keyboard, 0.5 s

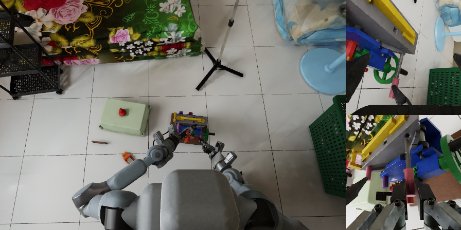R 165 1300 294, -42 49 76, 71 70 -7, 12. L 105 1241 346, 62 51 60, 54 -83 15, 100. Camera 1515, 0 95 32, 100 0 0

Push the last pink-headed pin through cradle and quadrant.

R> d1 w6 k1 x12
